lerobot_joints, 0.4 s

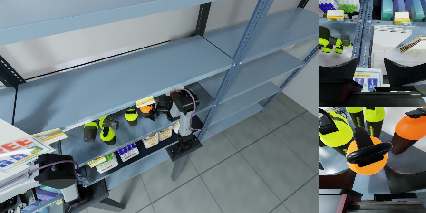R joints -3 99 17 61 -47 -14, 332 -208 52, 67 70 -25, 71 -70 -3, 87. L joints 92 70 70 -93 27 -88, 104 475 227, 46 -5 -89, -1 100 -6, 87. Camera -270 1 933, 55 -27 -79, -45 -89 0
{"right_j1.pos": -2.9, "right_j2.pos": 99.5, "right_j3.pos": 17.2, "right_j4.pos": 61.2, "right_j5.pos": -46.6, "right_j6.pos": -13.9, "right_grip.pos": 100, "left_j1.pos": 91.7, "left_j2.pos": 70.3, "left_j3.pos": 69.7, "left_j4.pos": -93.3, "left_j5.pos": 27.3, "left_j6.pos": -88.5, "left_grip.pos": 100}

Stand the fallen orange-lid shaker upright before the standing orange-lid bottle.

{"right_j1.pos": -17.4, "right_j2.pos": 75.9, "right_j3.pos": 13.3, "right_j4.pos": 35.0, "right_j5.pos": -62.3, "right_j6.pos": -26.0, "right_grip.pos": 100, "left_j1.pos": 91.7, "left_j2.pos": 70.3, "left_j3.pos": 69.7, "left_j4.pos": -93.3, "left_j5.pos": 27.3, "left_j6.pos": -88.5, "left_grip.pos": 100}
